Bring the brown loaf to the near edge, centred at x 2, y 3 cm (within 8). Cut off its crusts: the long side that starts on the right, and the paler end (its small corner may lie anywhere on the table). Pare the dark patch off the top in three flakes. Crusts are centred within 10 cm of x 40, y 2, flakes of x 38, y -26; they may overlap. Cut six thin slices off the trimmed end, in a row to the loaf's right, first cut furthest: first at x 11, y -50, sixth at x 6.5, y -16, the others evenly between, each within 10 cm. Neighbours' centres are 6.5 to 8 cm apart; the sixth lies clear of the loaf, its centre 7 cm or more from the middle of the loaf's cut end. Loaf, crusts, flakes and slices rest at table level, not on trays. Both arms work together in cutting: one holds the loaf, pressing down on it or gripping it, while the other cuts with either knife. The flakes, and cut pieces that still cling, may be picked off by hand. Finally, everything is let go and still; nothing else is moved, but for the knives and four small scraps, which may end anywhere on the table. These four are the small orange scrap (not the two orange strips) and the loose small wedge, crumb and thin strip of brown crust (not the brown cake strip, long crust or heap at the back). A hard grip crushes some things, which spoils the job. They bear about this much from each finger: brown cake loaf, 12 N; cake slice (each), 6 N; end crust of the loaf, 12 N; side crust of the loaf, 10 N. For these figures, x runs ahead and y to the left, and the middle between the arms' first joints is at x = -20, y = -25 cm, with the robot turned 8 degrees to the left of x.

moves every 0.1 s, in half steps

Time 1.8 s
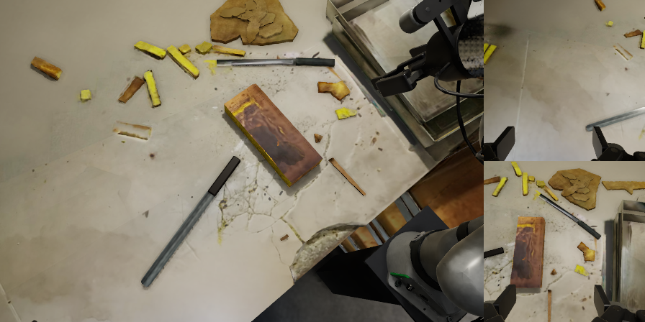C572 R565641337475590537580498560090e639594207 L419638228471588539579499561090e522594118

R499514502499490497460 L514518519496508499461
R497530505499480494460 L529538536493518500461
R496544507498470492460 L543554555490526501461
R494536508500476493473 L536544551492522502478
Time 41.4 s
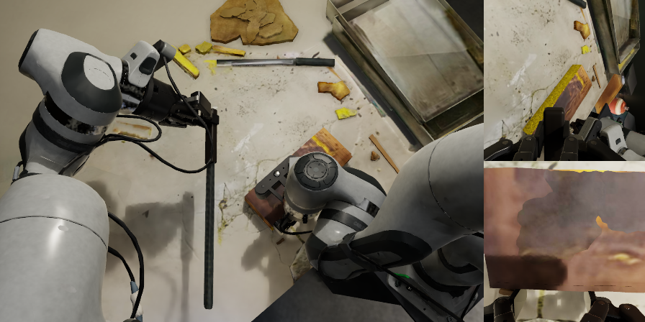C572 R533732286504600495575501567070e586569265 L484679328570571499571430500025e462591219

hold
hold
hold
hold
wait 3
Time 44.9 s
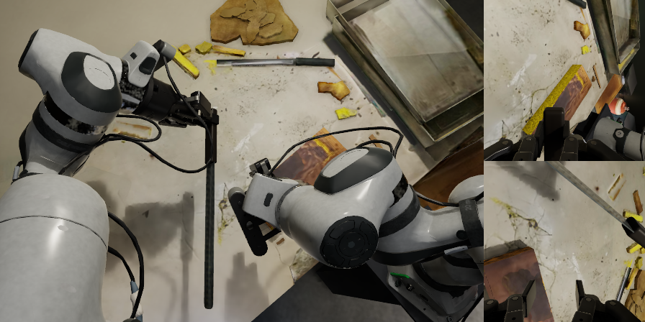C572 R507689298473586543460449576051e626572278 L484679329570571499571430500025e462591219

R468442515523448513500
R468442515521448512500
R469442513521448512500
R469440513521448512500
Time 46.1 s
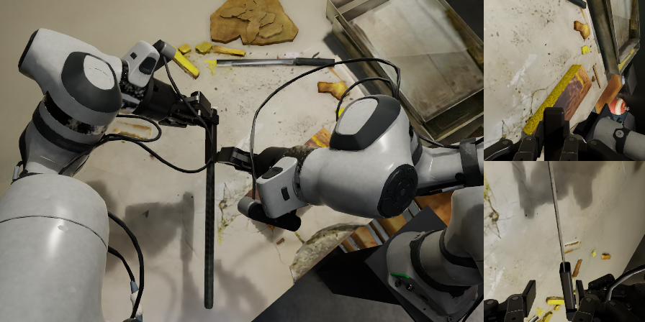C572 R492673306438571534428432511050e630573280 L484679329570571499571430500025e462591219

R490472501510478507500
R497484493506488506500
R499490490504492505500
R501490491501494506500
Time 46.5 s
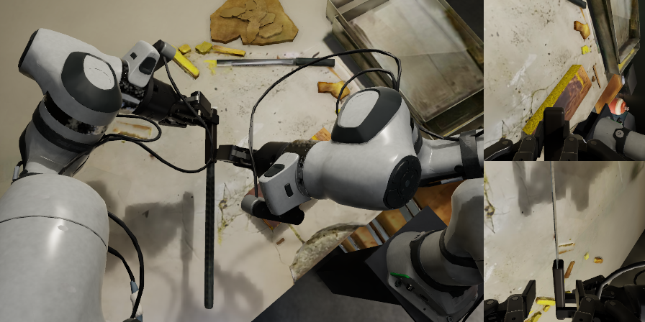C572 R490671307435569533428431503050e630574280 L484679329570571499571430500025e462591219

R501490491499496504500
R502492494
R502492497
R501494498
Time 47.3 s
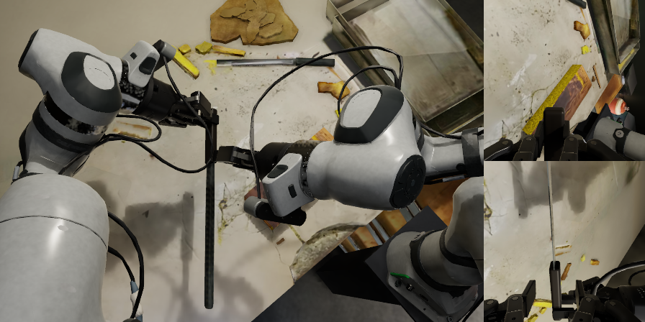C572 R490670306433568531429429501051e631573279 L484679329570571499571430500025e462591219

hold
hold
R491516506
R479530513500500500500
R478530512
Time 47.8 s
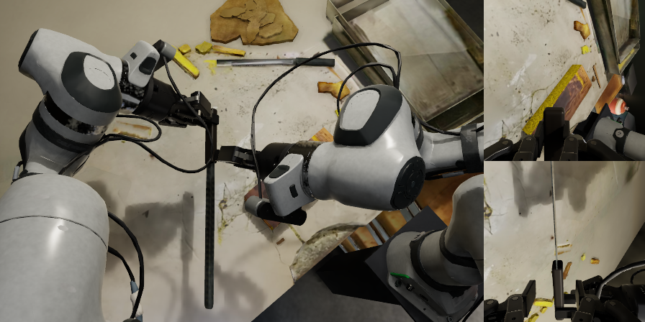C572 R491671307433567532430429502051e629573280 L484679328570571499571430500025e462591219

R465532513
R457528510
R456526509
R461520508
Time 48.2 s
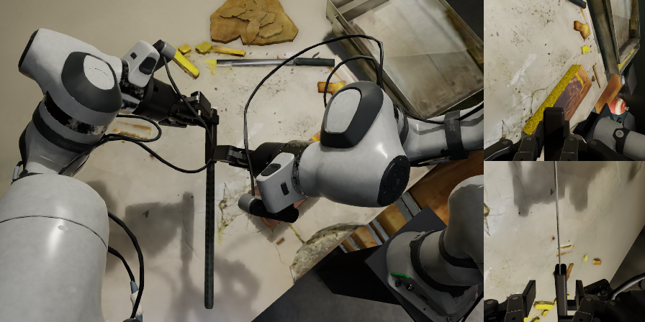C572 R488675308433567532430429502051e624572282 L484679328570571499571430500025e462591219

R467516507
R469514506
R471514507
R471514507
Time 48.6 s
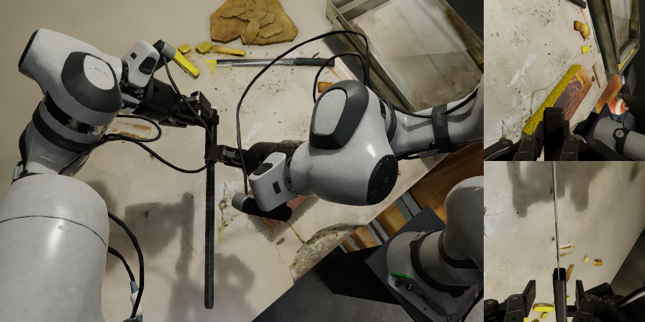C572 R485678309433567532429429502051e618571283 L484679328570571499571430500025e462591219

R469514506
R471512504
R474508502
R480506501
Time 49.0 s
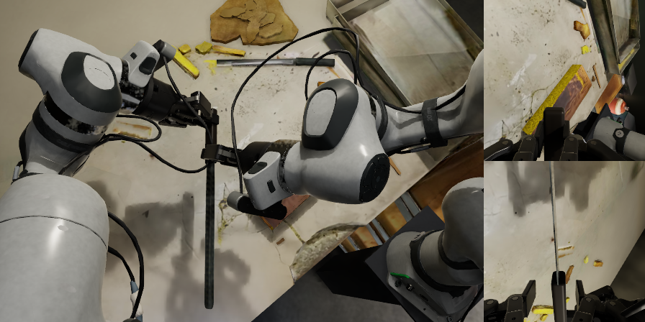C572 R484679310433567532429429502051e615571284 L484679328570571499571430499025e462591219

R483502501
R486502500
R486500500500496500460
R486500500500496500460
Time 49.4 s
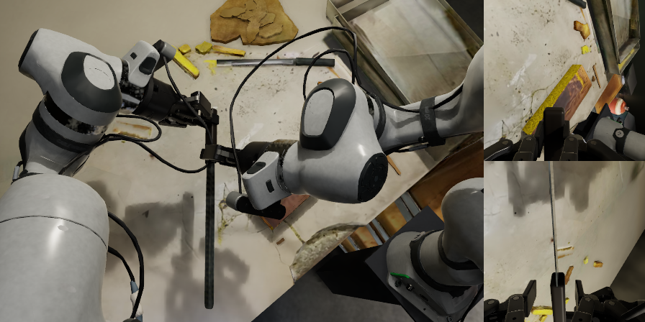C572 R483680310433567531429429502041e614571284 L484679328570571499571430499025e462591219

R488500499500498500460
R491500499502500501468
R496502499500500500483
R497500498500500500483
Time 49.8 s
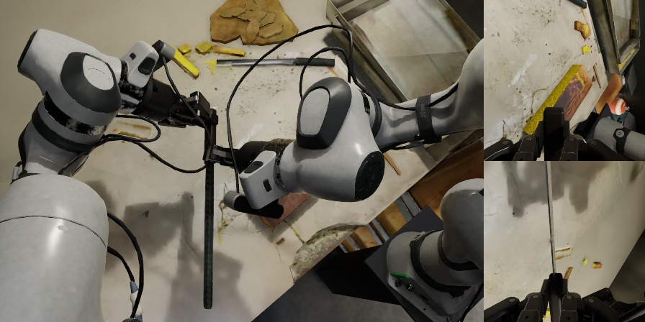C572 R482680310433567531430429502017e612571284 L484679328570571499571430499025e462591219

R498500499500500500483
hold
hold
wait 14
L503498499501500498532
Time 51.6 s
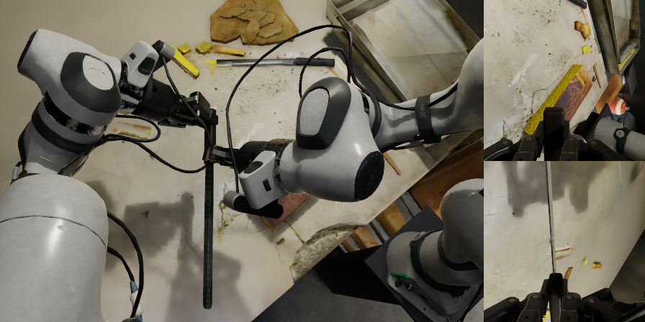C572 R482680310433567531429429502017e612571284 L484679328570571499571430499025e462591219

L503498499501500498532
L503498499501500498532
L500500500500500500522
R501498506 L488504499500498500509
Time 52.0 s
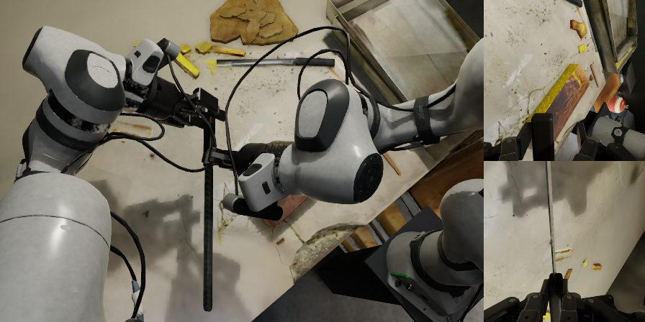C572 R481680309433568530429429501017e612571284 L486678329571571498571429498057e463591219

R502498508 L484506499
R503498507 L484506499
R504498505 L487506498
R503498502 L491504499
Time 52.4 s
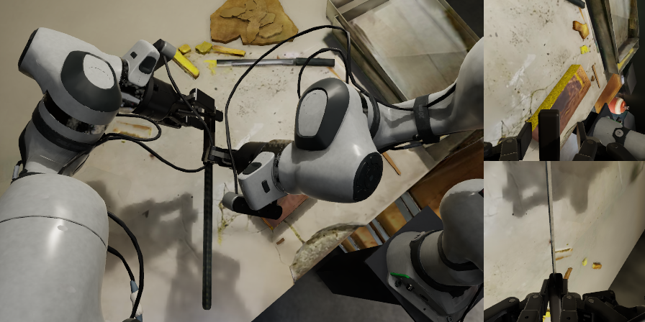C572 R481680310433567531429429501017e612571284 L484678329570571499571430499056e462591219

L498504499
L503504499
L504504498
L504504498
L503502499
L481480499
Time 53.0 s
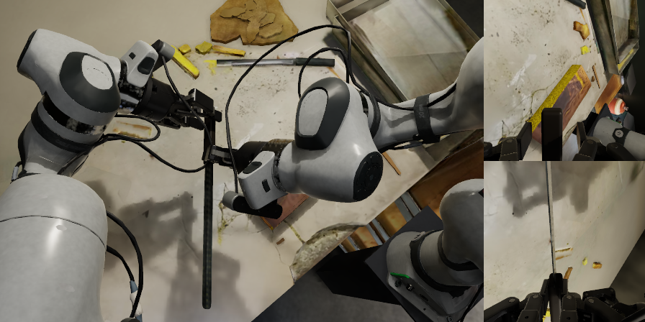C572 R481680310433567531429429501017e612571284 L484678329571571499571429499056e462591219

L460458499
L455454499
L450448495505504503460
L455450489507506507460
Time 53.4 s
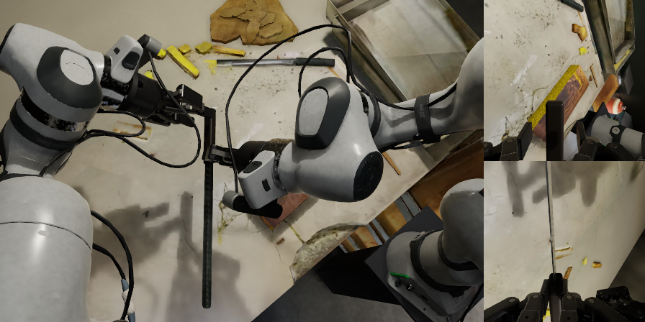C572 R481680310433567531430429501017e612571283 L479673329572570500570428499047e461591218

R531508504494506494490 L478470483511512512460
R560516511492512487490 L497490476513516516461
R586526515487518479490 L512508472517518518477
R604534517487518477490 L520524467517518521485
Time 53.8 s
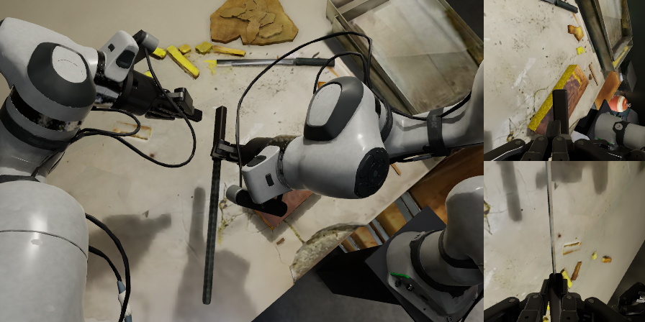C572 R488681313439572533426433510017e615570280 L478671328570571501571430491002e462589217

R609536513485518476490 L526532465516518523500
R610532509484518477490 L527532463516518523500
R609526503485518480490 L528532461518518524500
R611520500485520480490 L526532462518518524500
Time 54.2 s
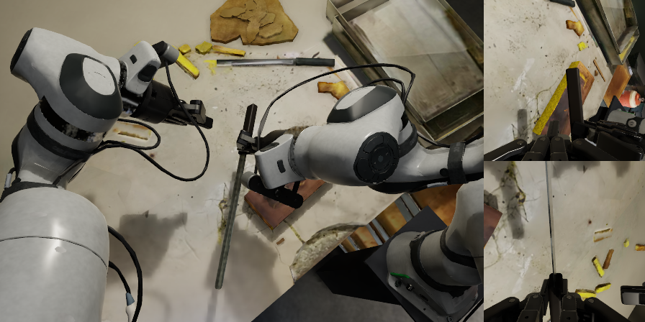C572 R502687318454582534420445523017e623571276 L484675326566575502574435480000e465585214

R610518497485518480490 L526532462518518524500
R610518494482518481490 L525532459518518524500
R608518493482518481490 L524530461519518525500
R607520492480518479490 L524530461519518525500
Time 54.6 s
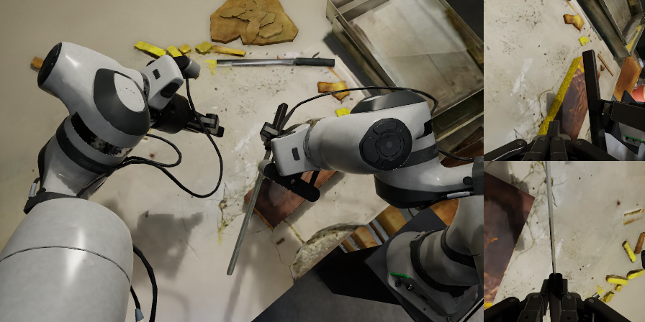C572 R517690321468589533418456537017e636574276 L489680323562579504576442470000e469582211

R607522492480518479490 L524528461519518525500
R604522493479516481490 L526528462518518524500
R604524493479516481490 L526528462518518524500
R603524494479518481490 L526528462518518524500
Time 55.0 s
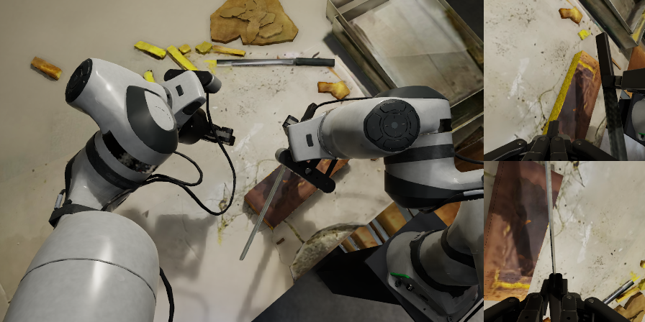C572 R530692323480593530418467548017e645578275 L494685320557582506577449462000e472579208

R601526493479518481490 L525528463520520523500
R599526492479518481490 L523526462520520523500
R598526491479516481490 L525524463520520523500
R598528491479516481490 L525522463519518522500
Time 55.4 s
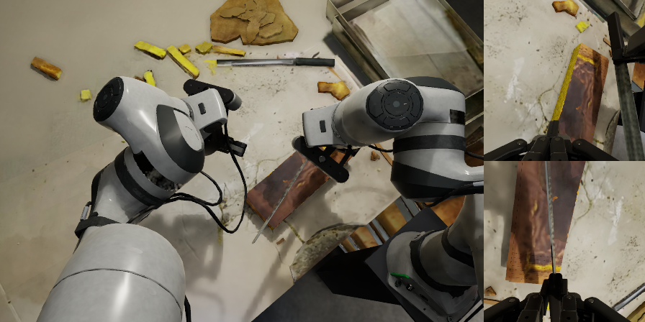C572 R547696326496597524422482561017e650581272 L500691316552585509577459452000e475577205

R597526493478518483490 L525522466519518522500
R597526493476518482490 L527520467520518521500
R594526496476518482490 L527520467520518521500
R592524499479518481490 L528520468520518521500
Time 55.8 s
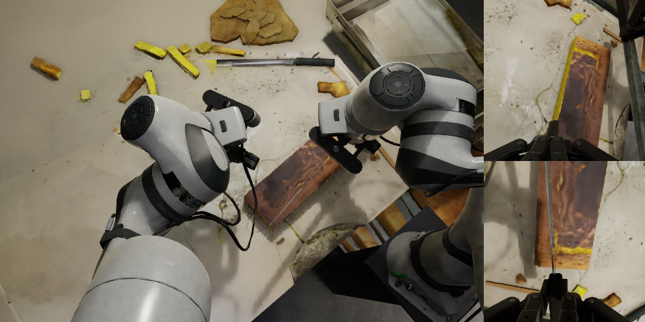C572 R562701328509598516429495570017e652581269 L505696313546588512576468443000e478576203

R585534502479518481490 L531520468522520522500
R582546504478518478490 L537522467524522521500
R563544504481514482490 L530516470521518519500
R548560503487508484490 L534518467522518517500
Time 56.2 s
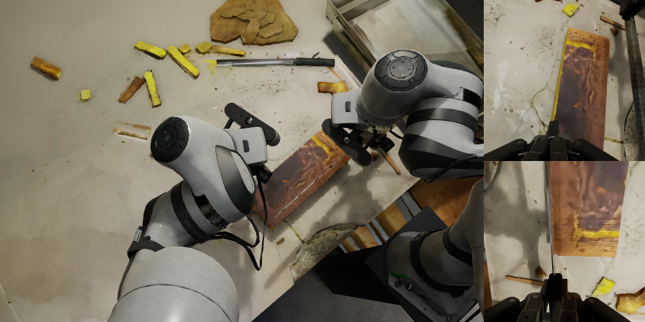C572 R573706328516598507436505577017e651581270 L511701310541590517573479435000e481575202

R537574506492504487490 L538518468524520518500
R521590505494500491490 L542524473525522519500
R514602504497496491490 L547528476525520519500
R514578504501494488490 L546530485522518517500
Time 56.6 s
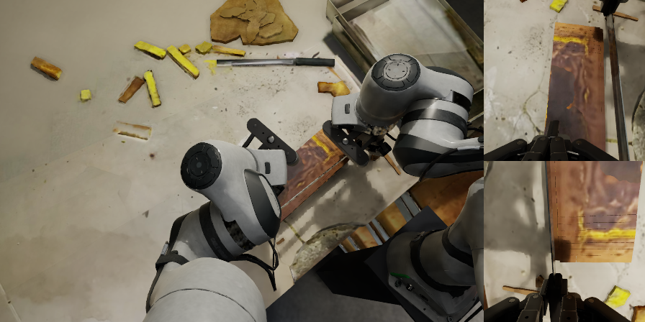C572 R574717328515599502439508578017e642577274 L517707307535591523568492428000e483575202

R514550504502492487490 L545532494517516514500
R514524507503494488490e454486522 L542538509513512509500
R509512508506496492490e482496517 L542542521508508506500
R505508511503498495490 L542548531507506504500
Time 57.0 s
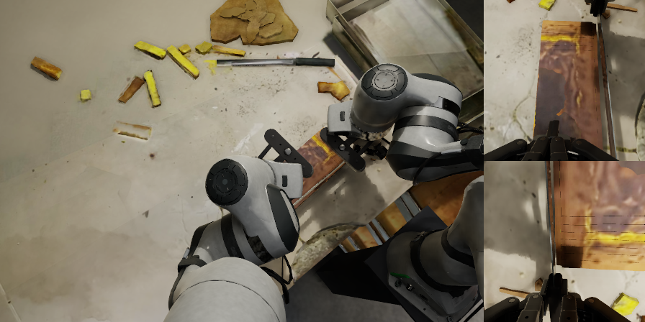C572 R576721328519598502437511577017e634574277 L523713305532591525566497425000e485577205

R504506508 L542546538505506503500
R501504506 L539540546506506502500
R501502503 L527526542505504503500
L522522539505504503500
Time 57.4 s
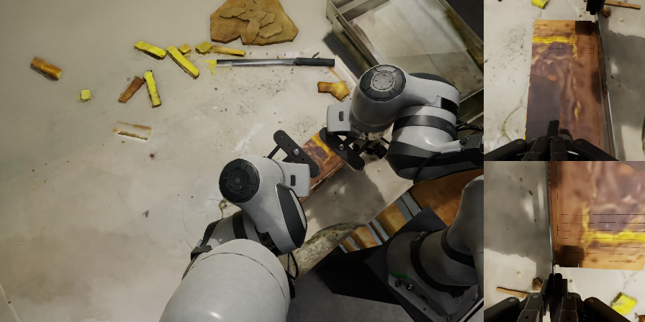C572 R576721329520598503437510577017e634574279 L527719308533591525565498424000e485581212

R504500501 L518518534505502503500
R504500501 L518514531505502503500
R504500501 L517514528505502503500
Re512506503 L515510527505504503500
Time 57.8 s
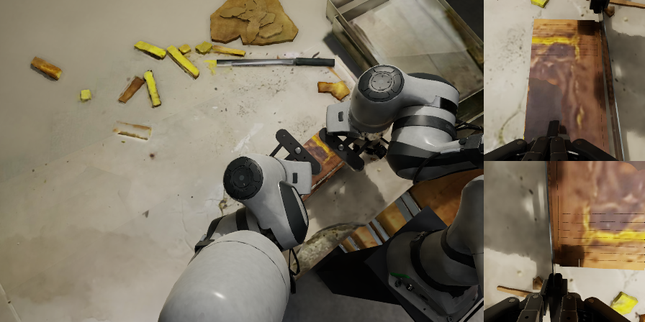C572 R576721329521598504437511577017e634574279 L529722310533591525565498424000e485583215

Re514506504 L514510526505504503500
L513512523505504503500
R497498498 L512514522505502503500
R495498497 L510510521505502503500
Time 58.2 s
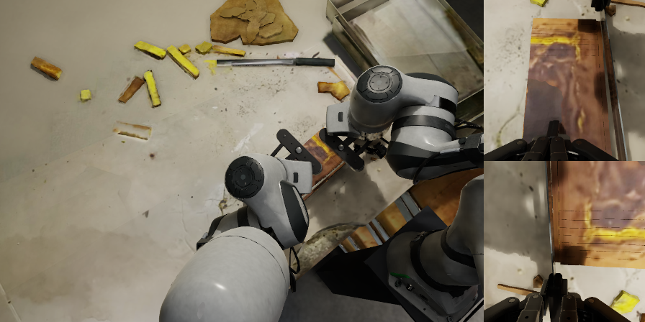C572 R577722329522597504437511577017e634575280 L529723310533591525565497424000e485585217

R495498497 L510510521505502503500
R495498497 L510508521505502503500
R495498497 L510508521505502503500
R495498497 L510508521505502503500
R495498497 L510508521505502503500
R497498498 L510508521505502503500
L510508521505502503500
L510508521505502503500
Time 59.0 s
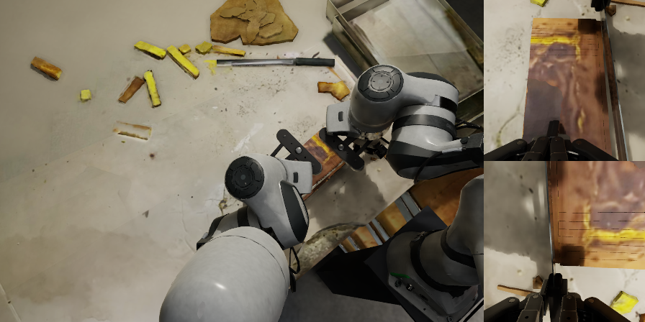C572 R576721329521598504437511577017e635575280 L529724310533591525565497424000e485585217

L510508521505502503500
L510508521505502503500
L510508521505502503500
L510508521505502503500
R501510498500502500490 L510508521505502503500
R501522498502504501490 L510508521505504503500
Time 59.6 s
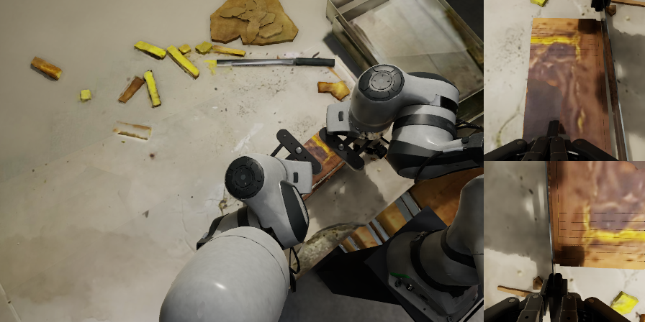C572 R576722329520598503437511577017e636576280 L529724310533591525565497424000e485585217

R498530499 L510508521505504503500
R498532499 L510508521505504503500
R503532499 L510508521505504503500
R506532502503500495490 L510508521505502503500
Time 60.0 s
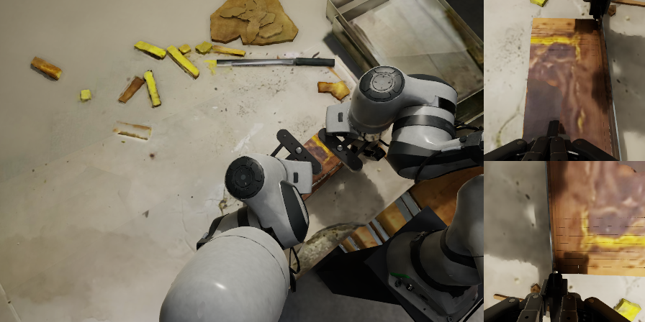C572 R575724328518598502438510578017e635576283 L529724310533591525565498424000e485585217

R506528502504500493490 L510508521505502503500
R504520501504500493490 L510508521505502503500
R506516502504500493490e446482502 L510508521505504503500
R507514504506502494490e450486503 L511508519505504503500
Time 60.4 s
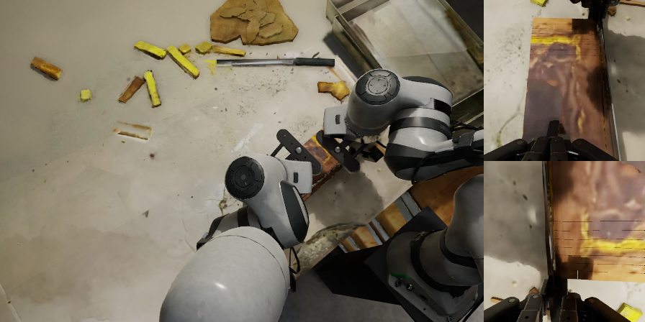C572 R575726328519598502438511578017e632575284 L529724310533591526565498424000e485585217

R507516504 L511508519505504503500
R506518506 L511508519505504503500
R504518508 L511508519505504503500
R503516509 L511508519505504503500
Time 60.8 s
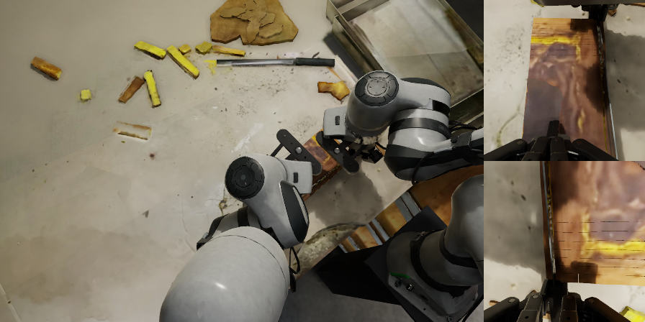C572 R575728328519598501438511578017e631576286 L529724310533591526565498424000e485585217

R505516511505500496490 L511508519505504503500
R504514512505500496490e447486503 L511508519505504503500
R503512514505500496490e451488505 L511508519505504503500
R502512516507500497490 L511508519505504503500
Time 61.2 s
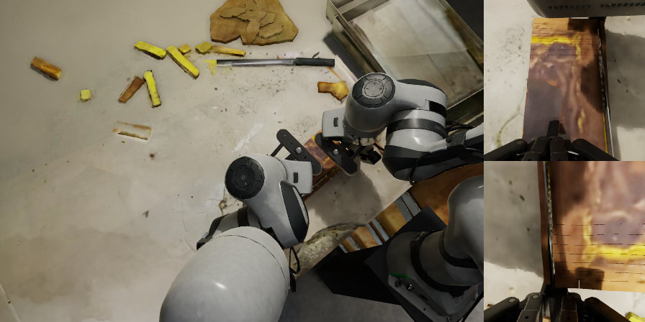C572 R575730327520598500438512578017e628576288 L529724311533591526565498424000e485585217

R502510518507500497490 L511508519505504503500
R504510519507500497490 L511508519505504503500
R503506521508500498490 L511508519505504503500
R502502523508500498490 L511508519505504503500
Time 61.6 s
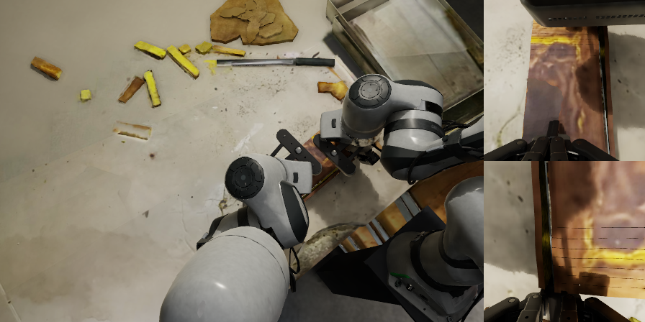C572 R575732327520598500438513577017e627576290 L529724311533591526565498424000e485585217

R500500524508500498490e471490493 L511508519505504503500
R500498524507500500490e474490492 L511508519503504502500
R499496526507500500490 L511508519503504502500
R499496526507500500490 L511508519503504502500
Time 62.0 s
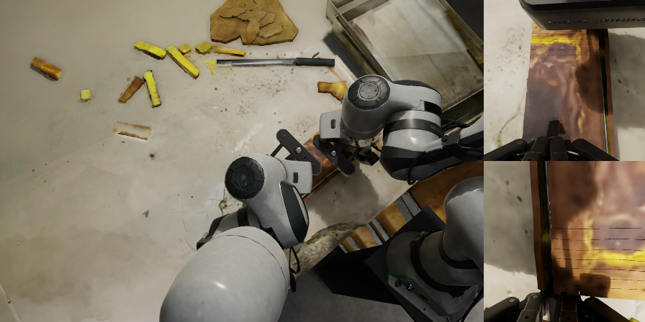C572 R575732327521598500438513577017e627576291 L529724311533591526565498424000e485585217

R499496526507500500490 L511508519503504502500
R499496526507500500490 L511508519503504502500
R499496526507500500490 L511508519503504502500
R499496526507500500490 L511508519503504502500
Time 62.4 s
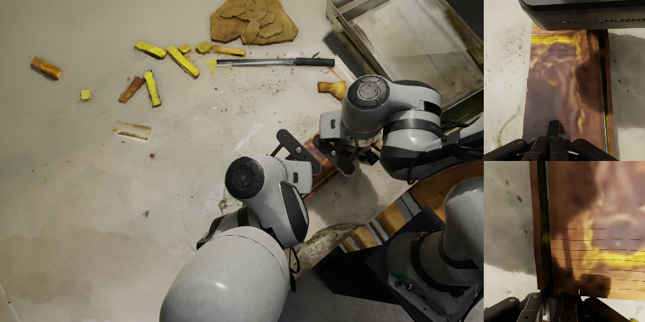C572 R575732327521598500438513577017e627576291 L529724311533591526565498424000e485585217

R499498526507500500490 L511508519503504502500
R499498526509500501490 L511508519503504502500
R500500500500500500490 L511508519503504502500
L511508519503504502500
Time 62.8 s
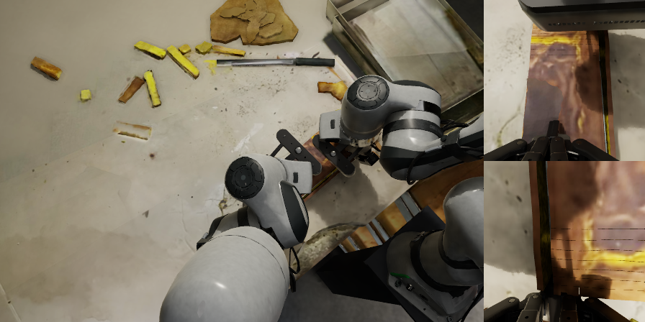C572 R575732327521598500438513577017e626576291 L529724311533591526565498424000e485585217

L511508519503504502500
L511508519503504502500
L511508519503504502500
Re501500498 L511508519503504502500
Re501500498 L511508519503504502500
L511508519503504502500
L511508519503504502500
L511508519503504502500
L511508519503504502500
L511508519503504502500
R502486501 L511508519503504502500
R505474503503500499490 L511508519503504502500
R507464504 L511508519503504502500
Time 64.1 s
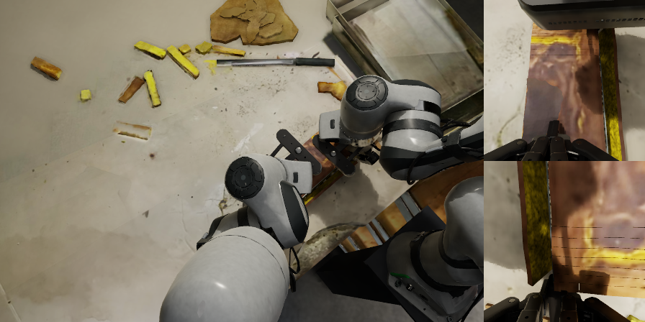C572 R575731328522598501438513577017e627576290 L529724311533591526565498424000e485585217

R508460503502502504490 L511508519503504502500
R508460503 L511506519503504502500
R507460500498502506490 L511506519503504502500
R502454497498502506490 L511506519503504502500
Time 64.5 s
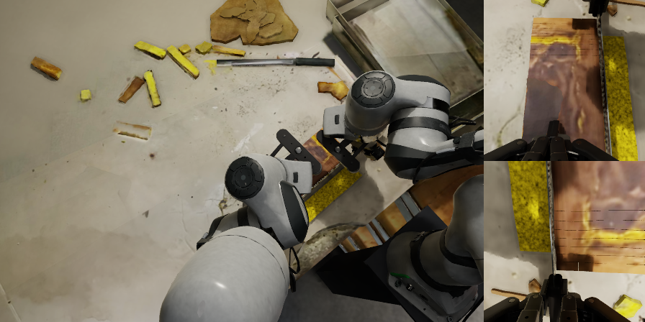C572 R577726330523597505438511577017e632576285 L529724311533591526565498424000e485585217

R497448493497502505490 L511506519503504502500
R495466489496502507490 L511506519503504502500
R494488484493500507490e537514488 L511506519503504502500
R496508481492500504490 L511506519503504502500
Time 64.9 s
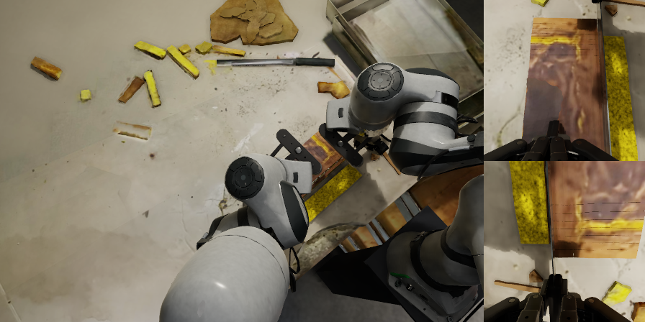C572 R576720332522597507439508579017e640578281 L529724311533591526565498424000e485585217

R499518480493498503490 L511506519503504502500
R501516481494498501490 L511506519503504502500
R497512486494496501490 L511506519503504502500
R495510489 L511506519503504502500
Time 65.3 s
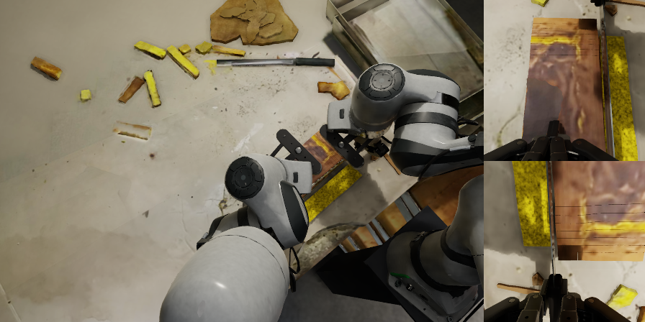C572 R577721330521598505439510579017e641578282 L529724311533591526565498424000e485585217

R495508489 L511506519503504502500
R496508492 L511506519505504503500
R496508492 L511506519503504502500
R497508493 L511506519503504502500
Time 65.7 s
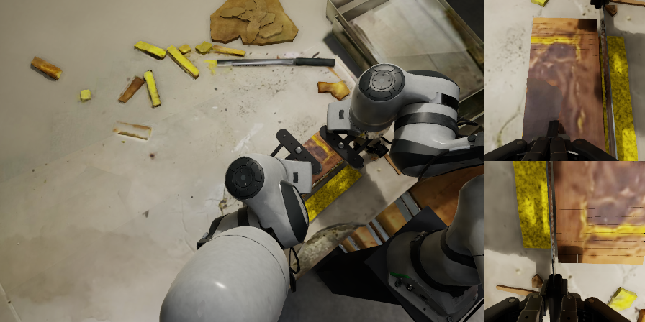C572 R576721330520598504438510578017e641578282 L529724311533591526565498424000e485585217

R499506494 L511506519503504502500
R502504497 L511506519503504502500
R504502498 L511506519503504502500
R503502499 L511506519503504502500
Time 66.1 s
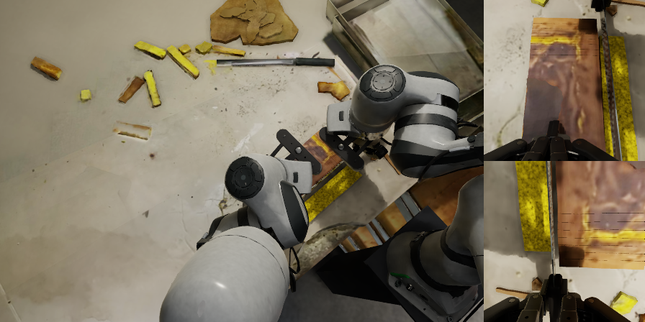C572 R576722329520598504437510577017e641578282 L529724311533591526565498424000e485585217

R504502501 L511506519503504502500
R503500502 L511506519503504502500
R503500502 L511506519503504502500
L511506519503504502500
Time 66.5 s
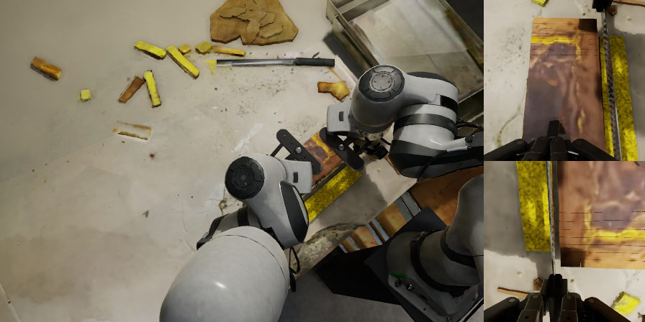C572 R576722329521598503438511578017e639578282 L529724311533591526565498424000e485585217

L511506519503504502500
R498496503 L511506519503504502500
R498496503 L511506519503504502500
R499498502 L511506519503504502500
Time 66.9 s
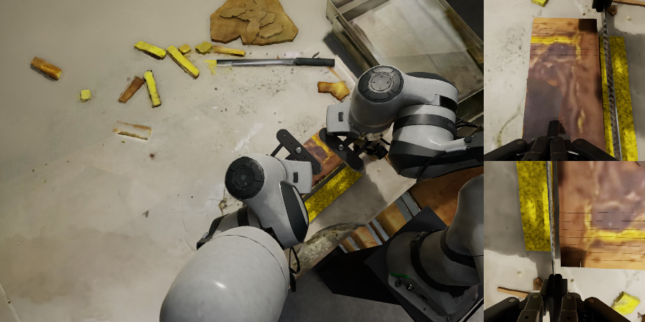C572 R576722329521598503438511577017e639577282 L529724311533591526565498424000e485585217

L511506519503504502500
L511506519503504502500
R498492503494502508490 L511506519503504502500
R498484503489504517490 L511506519503504502500
R495478504483506522490 L511506519503504502500
R493474503480508530490 L511506519503504502500
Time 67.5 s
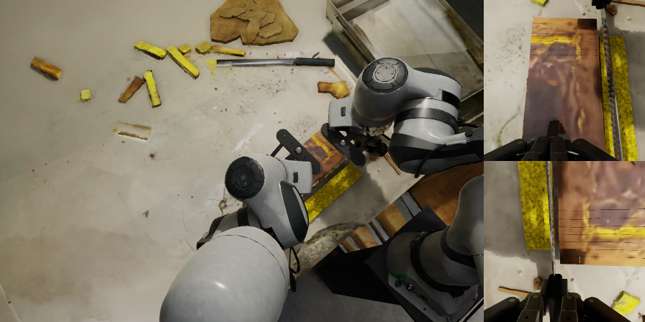C572 R577721330518598499438512578017e640578281 L529724311533591526565498424000e485585217

R491482499485508526490 L511506519503504502500
R492494494488506521490 L511506519503504502500
R489504491492504516490 L511506519503504502500
R488508489494502513490 L511506519503504502500
